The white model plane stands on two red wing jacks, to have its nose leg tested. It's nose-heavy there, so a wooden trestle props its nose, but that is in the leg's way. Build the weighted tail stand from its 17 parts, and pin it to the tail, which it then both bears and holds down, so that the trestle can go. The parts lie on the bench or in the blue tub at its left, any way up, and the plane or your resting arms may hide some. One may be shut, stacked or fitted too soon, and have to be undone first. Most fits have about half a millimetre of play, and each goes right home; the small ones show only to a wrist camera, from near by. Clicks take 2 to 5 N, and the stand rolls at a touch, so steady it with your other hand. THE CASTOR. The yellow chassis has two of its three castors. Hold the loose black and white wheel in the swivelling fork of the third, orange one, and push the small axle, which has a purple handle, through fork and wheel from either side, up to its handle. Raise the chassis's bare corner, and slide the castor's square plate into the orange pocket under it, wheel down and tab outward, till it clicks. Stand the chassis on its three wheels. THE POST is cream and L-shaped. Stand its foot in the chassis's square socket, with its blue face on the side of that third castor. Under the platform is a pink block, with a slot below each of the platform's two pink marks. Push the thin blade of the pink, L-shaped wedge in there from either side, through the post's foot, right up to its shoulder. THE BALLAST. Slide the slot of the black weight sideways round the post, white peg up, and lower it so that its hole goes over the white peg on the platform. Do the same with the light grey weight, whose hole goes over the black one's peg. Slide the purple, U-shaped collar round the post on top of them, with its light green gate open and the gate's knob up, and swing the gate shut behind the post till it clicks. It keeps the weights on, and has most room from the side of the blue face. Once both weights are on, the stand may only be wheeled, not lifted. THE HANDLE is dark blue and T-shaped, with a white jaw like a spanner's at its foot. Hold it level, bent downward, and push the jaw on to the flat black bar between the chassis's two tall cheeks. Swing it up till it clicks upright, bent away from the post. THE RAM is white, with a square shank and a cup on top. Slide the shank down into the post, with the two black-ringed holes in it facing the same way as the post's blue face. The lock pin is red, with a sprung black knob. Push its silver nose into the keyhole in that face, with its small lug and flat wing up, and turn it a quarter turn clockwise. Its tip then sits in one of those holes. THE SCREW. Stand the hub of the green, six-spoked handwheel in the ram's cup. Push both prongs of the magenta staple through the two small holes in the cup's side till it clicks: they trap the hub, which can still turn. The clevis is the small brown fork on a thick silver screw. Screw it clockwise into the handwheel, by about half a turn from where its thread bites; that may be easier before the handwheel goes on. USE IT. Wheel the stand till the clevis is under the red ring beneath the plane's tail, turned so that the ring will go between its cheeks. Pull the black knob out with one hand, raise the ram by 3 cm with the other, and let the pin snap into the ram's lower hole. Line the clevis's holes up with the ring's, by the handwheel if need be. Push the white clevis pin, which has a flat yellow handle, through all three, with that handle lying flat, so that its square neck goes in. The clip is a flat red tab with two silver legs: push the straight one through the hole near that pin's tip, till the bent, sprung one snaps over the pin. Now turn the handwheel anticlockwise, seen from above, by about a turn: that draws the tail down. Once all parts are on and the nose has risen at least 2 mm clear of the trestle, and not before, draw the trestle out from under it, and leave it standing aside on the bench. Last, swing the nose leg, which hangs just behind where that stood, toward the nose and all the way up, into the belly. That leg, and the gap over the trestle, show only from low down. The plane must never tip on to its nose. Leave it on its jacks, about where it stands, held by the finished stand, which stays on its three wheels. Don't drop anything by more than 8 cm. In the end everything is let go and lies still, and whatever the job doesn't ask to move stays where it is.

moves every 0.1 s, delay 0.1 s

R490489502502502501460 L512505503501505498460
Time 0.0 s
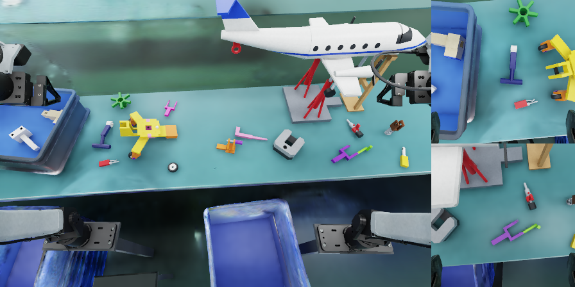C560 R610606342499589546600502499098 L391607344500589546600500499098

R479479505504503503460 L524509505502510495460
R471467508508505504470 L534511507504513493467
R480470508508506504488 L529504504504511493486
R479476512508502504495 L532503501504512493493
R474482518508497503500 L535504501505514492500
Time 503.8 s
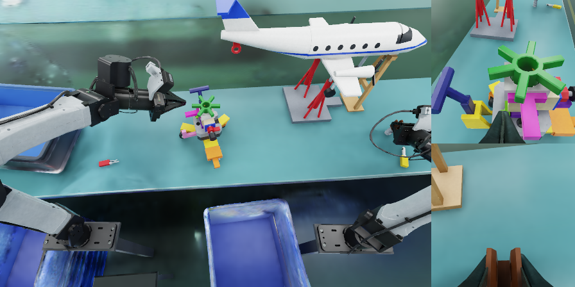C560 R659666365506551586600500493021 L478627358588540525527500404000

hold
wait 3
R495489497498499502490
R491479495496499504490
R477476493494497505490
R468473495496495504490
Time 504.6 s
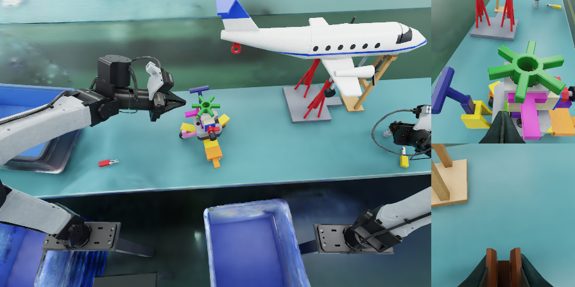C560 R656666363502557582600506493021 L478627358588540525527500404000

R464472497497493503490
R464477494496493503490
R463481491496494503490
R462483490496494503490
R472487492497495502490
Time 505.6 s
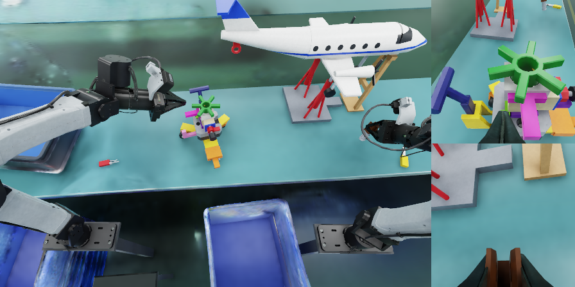C560 R627656355479569569597521509021 L478627358588540525527500404000

R465504475492494504490
R460503472491493505490
R471501479494495503490
R471502479495494502490
R467503476494493503490
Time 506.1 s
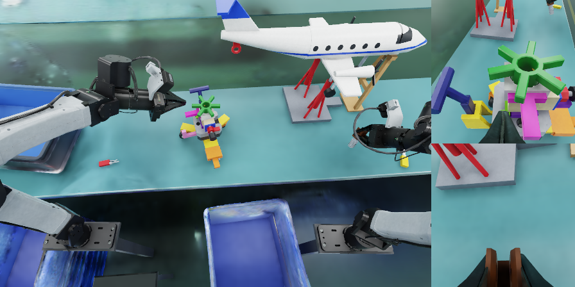C560 R614655348469574560595527515021 L478627358588540525527500404000

R460503472493491503490
R472503479495494502490
R471502481497492501490
R466503480497489501490
R458502477497486501490
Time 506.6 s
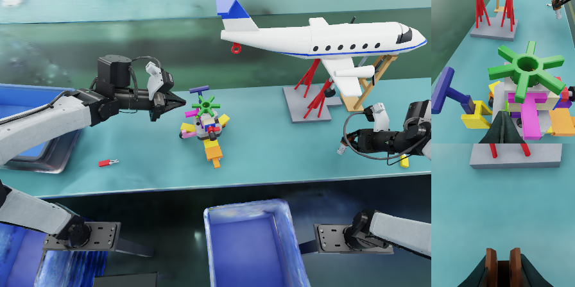C560 R601655342461576551592530525021 L478627358588540525527500404000

R472502482498490500490
R473502482499490500490
R468502479500488499490
R464501477500486500490
R463496481501484500490
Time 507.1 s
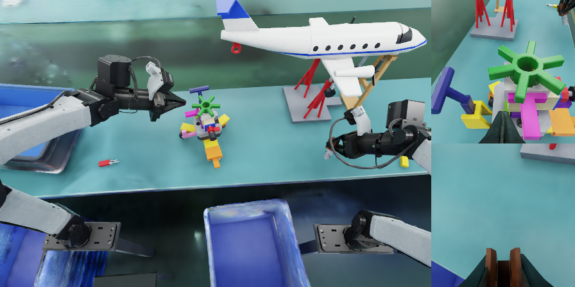C560 R587653337452576544586529542021 L478627358588540525527500404000

R463493485502484499490
R469492489503486499490
R467478502507486500490
R462465514511484500490
R454455524514482501490
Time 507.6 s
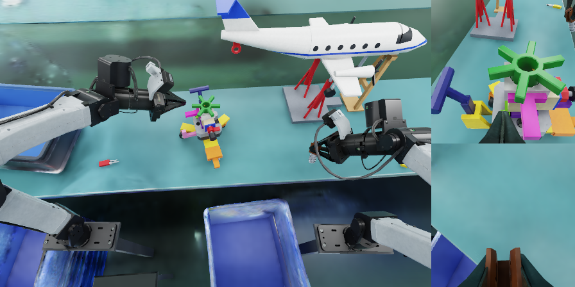C560 R571649333444575535573526563021 L478627358588540525527500404000

R452454527515483502490
R452455526516485503490
R453455526517486504490
R452455523517487505490
R451456522516488505490
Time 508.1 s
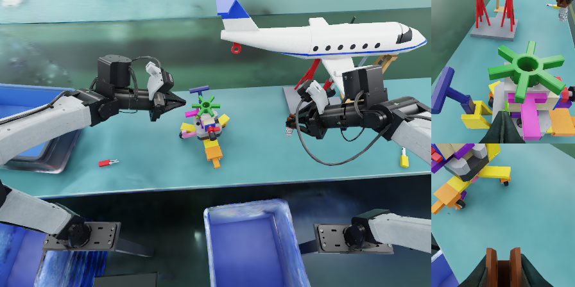C560 R549630345432564535554512583021 L478627358588540525527500404000

R449458518514488505490
R448460516513488505490
R454467512509490504490
R460473510507491503490
R463477509505492503490
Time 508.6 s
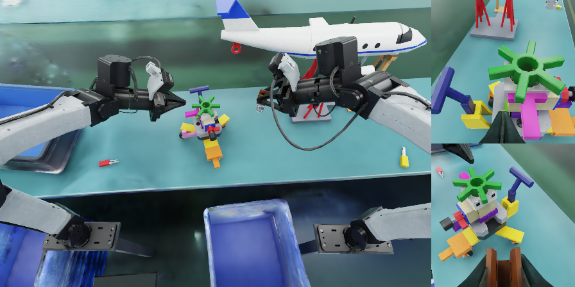C560 R527615352421552532538500593021 L478627358588540525527500404000

R474482507504495502490
R472486504502494502490
R467487504501493501490
R460488504500491501490
R471493502499493500490
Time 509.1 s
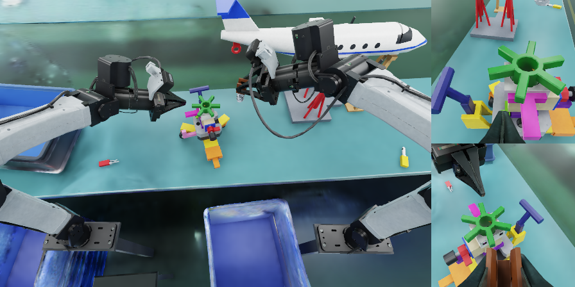C560 R513609355417549526529497596021 L478627358588540525527500404000

R471495500499493500490
R471495499499493501490
R468495499499492501490
R473499498498493500490
R478498498499494500490
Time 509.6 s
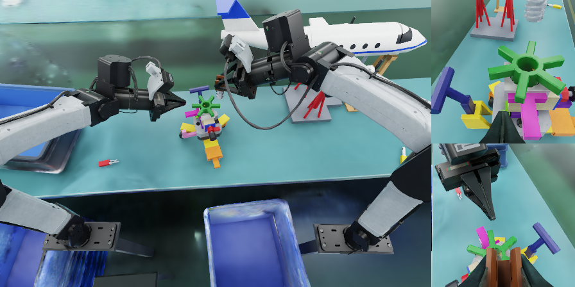C560 R499608357416550519521499598021 L478627358588540525527500404000

R487497497500495501490
R491499497500496501490
R492502497500496501490
R491504497500496501490
R490504497500496501490
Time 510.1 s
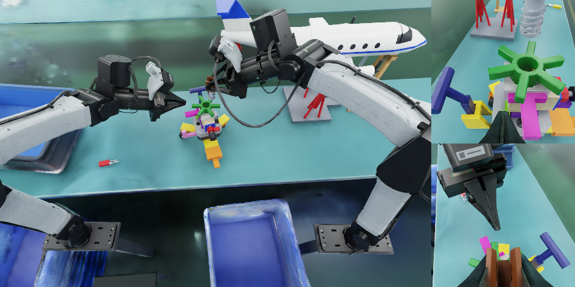C560 R494609357415551515517500598021 L478627358588540525527500404000

R491503497500496501490
R491502498500496501490
R491501498500496501490
R493499498501497501490
R496498497501497501490
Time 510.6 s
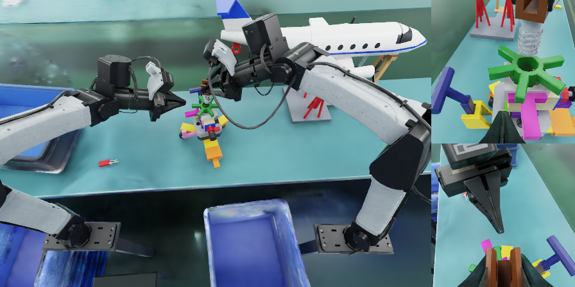C560 R491612356415552513515501599021 L478627358588540525527500404000

R498497498
R498497499
R498496499
R498496499
R499497499
hold
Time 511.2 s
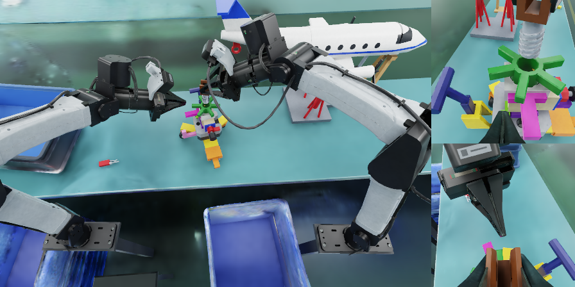C560 R491611356415551512514501599021 L478627358588540525527500404000

hold
hold
hold
hold
R501504500
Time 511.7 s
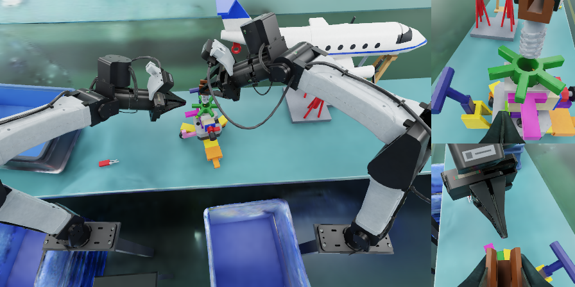C560 R490611356414550511513500599021 L478627358588540525527500404000

R501507500499501500490
R501509500
R502513499498502498490
R503516498498502498490
R503516499498502498490
R503513498498502498490
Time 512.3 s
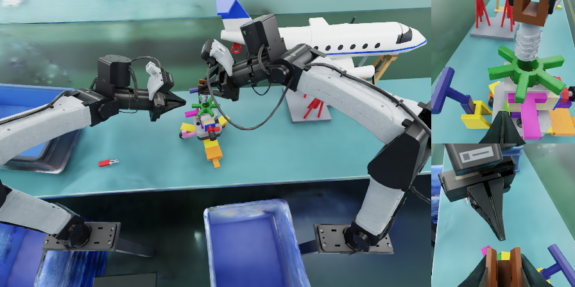C560 R490612356414549511513499599021 L478627358588540525527500404000

R503509498498502498490
R504508498498502498490
R504508498498502498490
R504508498498502498490
R504508498498502498490
R503505498
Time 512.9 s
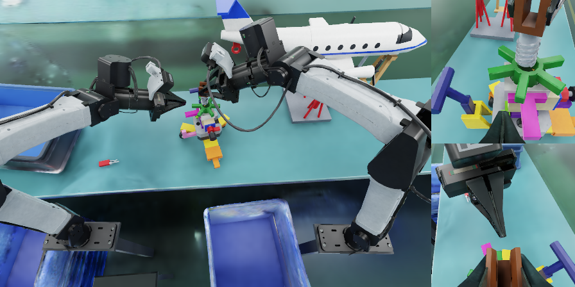C560 R490614356414550511513500599021 L478627358588540525527500404000

R502500499
R502498499
R502498499
R502498499
R501497499
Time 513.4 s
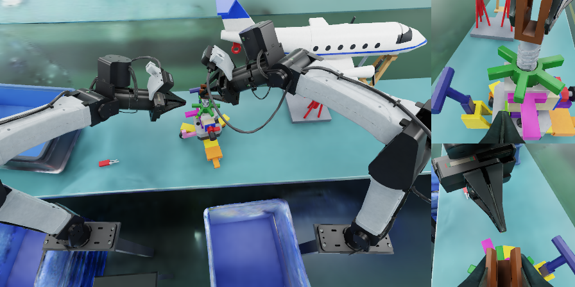C560 R490616356415551512514501599021 L478627358588540525527500404000

R500495499
R500494499
R500494499
R500495499
R500497500
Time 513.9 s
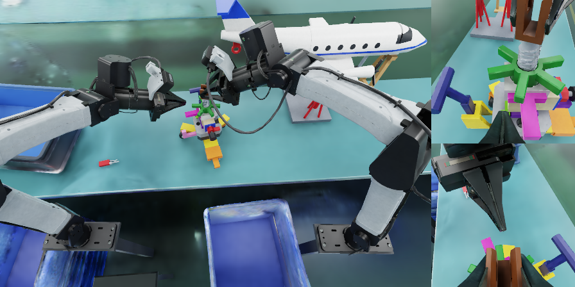C560 R491615356415551512515501599021 L478627358588540525527500404000

R500498500
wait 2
R500501500
R500503500
R500506500
R500508500
R500511499
R500512499
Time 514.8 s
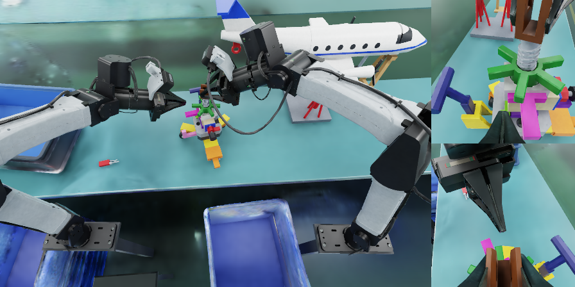C560 R490616356415551513515500599021 L478627358588540525527500404000

R500512499
R500510500
R500507499
R500506499
R500505499
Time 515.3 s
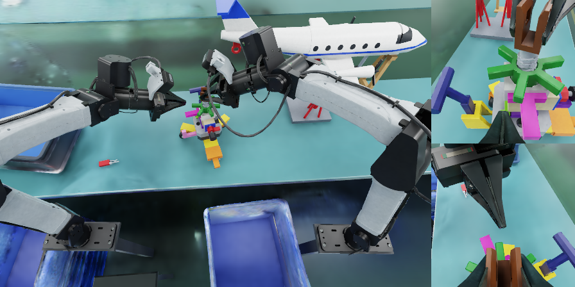C560 R490618356415551512515501599021 L478627358588540525527500404000

R500504499
R500504500
R500504499
R500503499
R500502499
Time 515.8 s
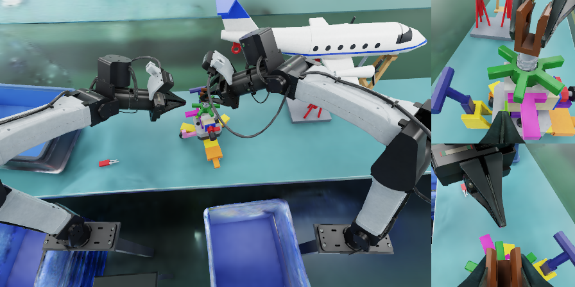C560 R490618356415551512515500599021 L478627358588540525527500404000

R500502500
R500502500
R500502500
R500502500
hold
R500502500
R500502500
R500502500
hold
R500502500 L502500502
R500502499 L504501505500499500500
R500502500 L510501507
R500502500 L516500509
R500502500 L519498507
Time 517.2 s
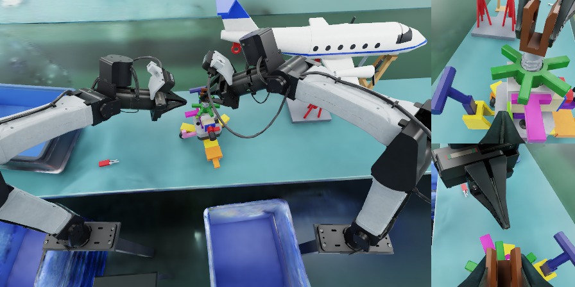C560 R490618356415551512515500599021 L479628359588541526528500404000

R500502500 L518498505
R500502500 L512498502
R500503500 L508498498501498501500
R500502500 L504498494500492500500
R500503500 L502498490500486500500
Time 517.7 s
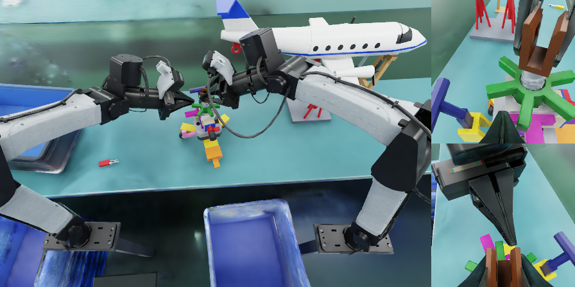C560 R490618356415551512514500599021 L484628359587541526529500404000

R500503500 L499500484499482500500
R500503500 L498500482499481501500
R501503501 L500500483499481500500
R501502501 L501501486499480500500
R501502501 L502502490498480500500
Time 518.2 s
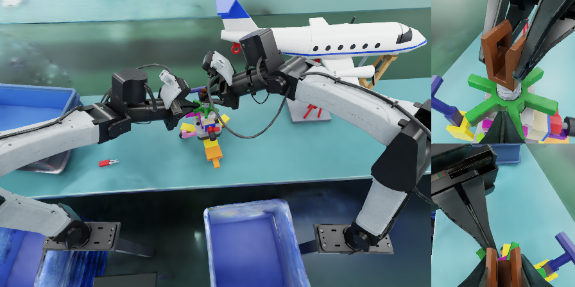C560 R490619356414550512514501599021 L487627353581540542545502411000

R501502501 L503502492498479500500
L505502494499480499500
R500502501 L506502494499480499500
L508503495499482499500
L511503497498484499500
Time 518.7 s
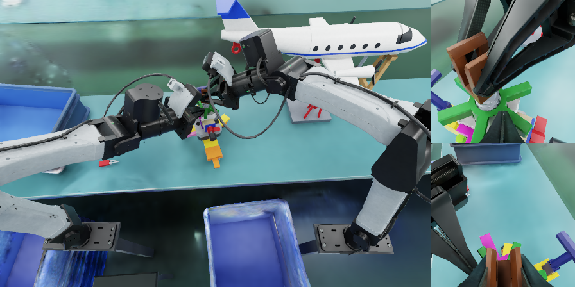C560 R490619355415551511514501599021 L492627349571540558563501422000

L506503501499488500500
L501501502499492500500
L493499499500494499500
L490498495500496500500
L489499492
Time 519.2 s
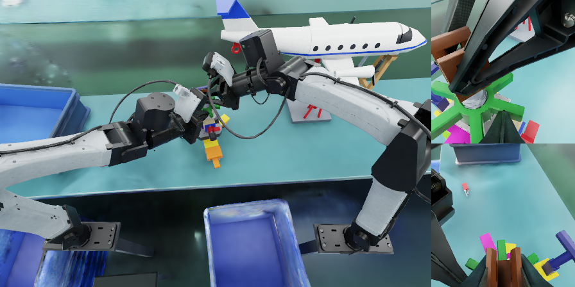C560 R491619356415551512514501599021 L494628348565541564570500429000

L486499491
L486501490
L486503490
L486504490
R500501501 L486504490
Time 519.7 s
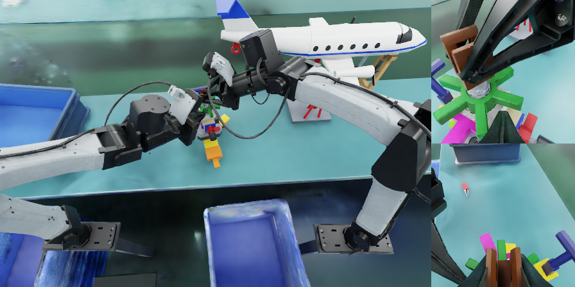C560 R491619356415551512514501599021 L491627346565540565571500430000

L488504492
L491504493
L493505495
L493505495
L493505495
L493505495
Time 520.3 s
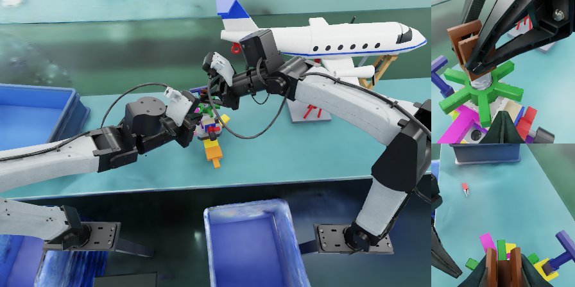C560 R491619356415551512514501599021 L490627344564540565571500430000

L495502497
L497501499
hold
hold
hold
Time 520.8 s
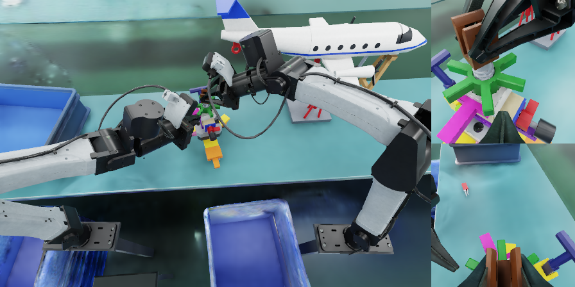C560 R491619356415551512514501599021 L488627344563541566572500431000

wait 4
R501500501 L491495498499507495540
R502499503 L482489496499514490540
R502499503500501500514 L477483497501520485540
R502499502500501500510 L479479498505524483533
R501499502500500500528 L485487496509527485523
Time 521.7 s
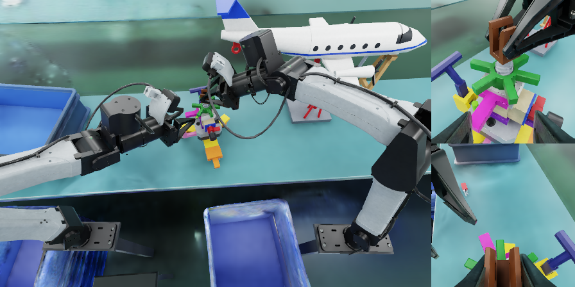C560 R491619356415551512515500599028 L480624345572533562567493426056

R501498501500500500520 L490495494512528487507
R501498500500499501510 L495503493514528490500
R501497500 L498510494515527492500
R511492498 L503527500512525496500
R520486495 L506537504510522498500
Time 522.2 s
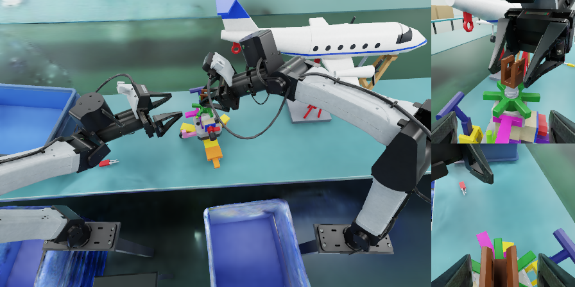C560 R491620356415552513515500599052 L473618349589502546546499411071

R525482494 L512540503504518500500
R524472494502499503500 L514538500499514502500
R518466492503498505500 L514529499497510502500
R514469491503498504500 L512520501498507501500
R513476492502498504500 L511513504499506500500
